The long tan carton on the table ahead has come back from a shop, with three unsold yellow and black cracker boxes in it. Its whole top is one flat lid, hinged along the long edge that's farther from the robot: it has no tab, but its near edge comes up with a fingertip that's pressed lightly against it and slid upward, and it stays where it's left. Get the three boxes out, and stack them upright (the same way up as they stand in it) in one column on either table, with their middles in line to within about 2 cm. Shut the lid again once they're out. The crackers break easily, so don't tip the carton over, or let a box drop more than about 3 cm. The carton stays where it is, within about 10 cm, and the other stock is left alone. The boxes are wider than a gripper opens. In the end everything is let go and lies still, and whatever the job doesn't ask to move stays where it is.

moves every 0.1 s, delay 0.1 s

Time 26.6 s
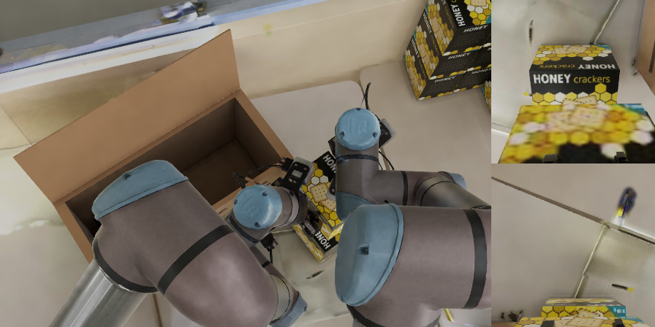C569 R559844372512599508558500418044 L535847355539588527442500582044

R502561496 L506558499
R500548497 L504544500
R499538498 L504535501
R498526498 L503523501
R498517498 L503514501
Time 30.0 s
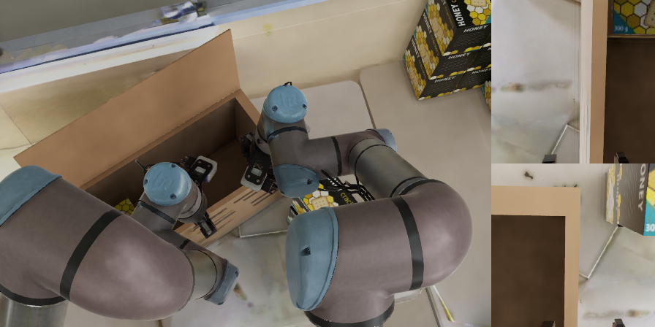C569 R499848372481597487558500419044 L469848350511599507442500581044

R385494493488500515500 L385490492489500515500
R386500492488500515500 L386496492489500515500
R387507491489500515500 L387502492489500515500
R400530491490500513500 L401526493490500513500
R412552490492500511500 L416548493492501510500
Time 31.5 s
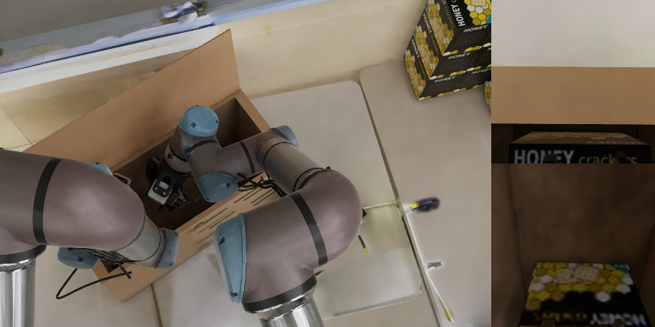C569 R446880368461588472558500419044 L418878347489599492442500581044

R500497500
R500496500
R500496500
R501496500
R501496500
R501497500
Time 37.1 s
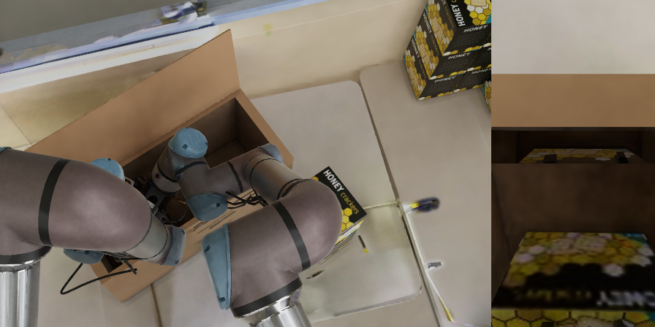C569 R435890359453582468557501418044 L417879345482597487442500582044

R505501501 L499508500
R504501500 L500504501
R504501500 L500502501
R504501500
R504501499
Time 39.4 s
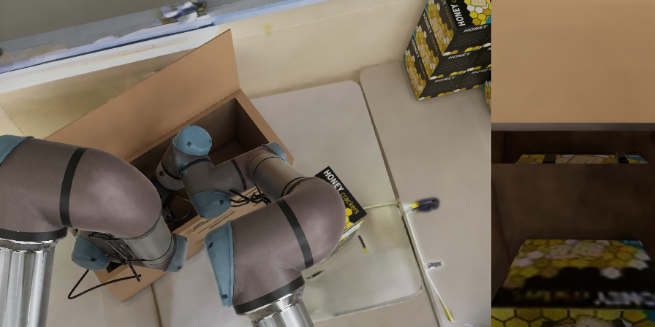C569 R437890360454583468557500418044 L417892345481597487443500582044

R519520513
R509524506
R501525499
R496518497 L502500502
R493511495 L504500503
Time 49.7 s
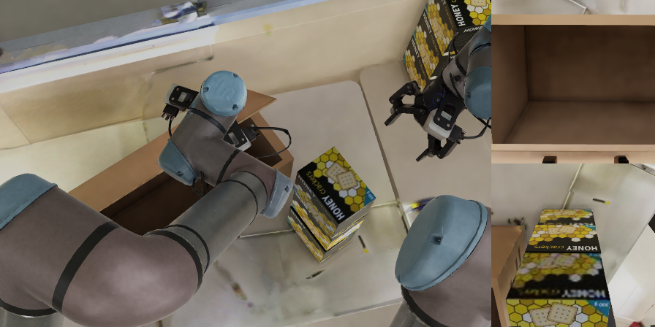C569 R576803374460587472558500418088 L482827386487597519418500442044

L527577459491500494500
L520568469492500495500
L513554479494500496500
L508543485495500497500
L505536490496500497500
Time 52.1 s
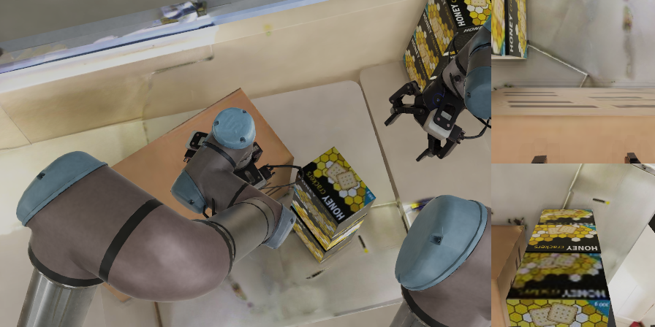C569 R576803374460587472558500418088 L492844372496600506419500442067

L505446491500500500520
L503464493500500500510
L501480496
L500489497
L500494498
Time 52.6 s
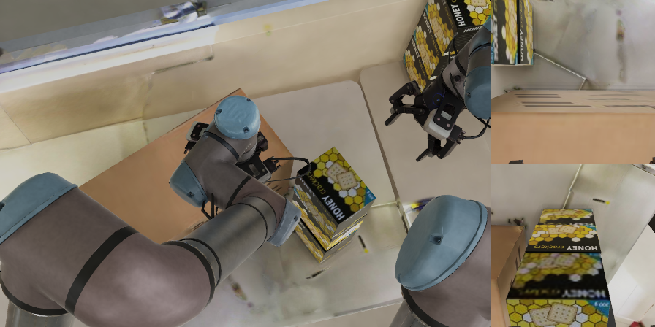C569 R576803374460587472558500418088 L493832370496600506419500442087

L499496498
L499498499
hold
hold
hold
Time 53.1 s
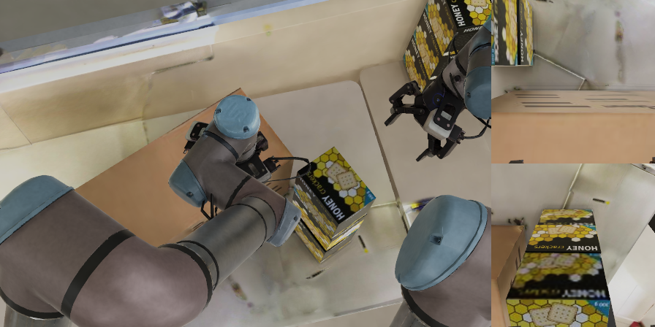C569 R576803374460587472558500418088 L493831370496600506419500442087

hold
hold
hold
hold
hold
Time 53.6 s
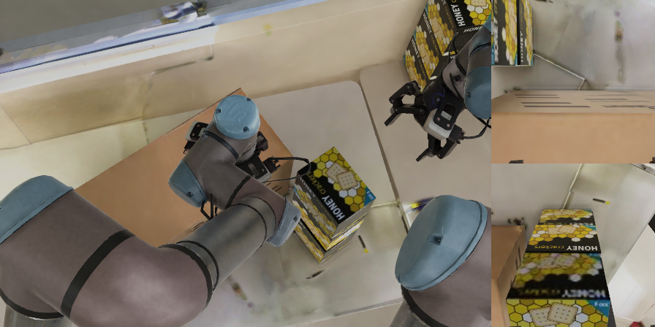C569 R576803374460587472558500418088 L493831370496600506419500442087

hold
hold
hold
hold
hold
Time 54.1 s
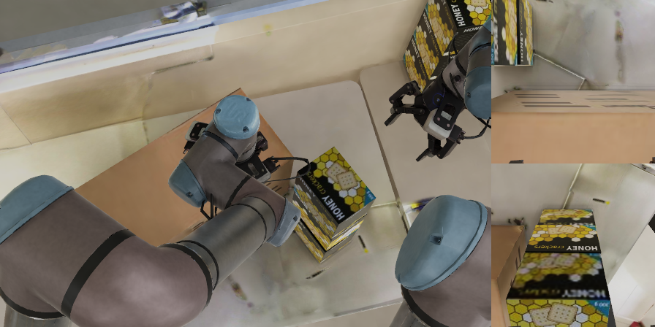C569 R576803374460587472558500418088 L493831370496600506419500442087

done
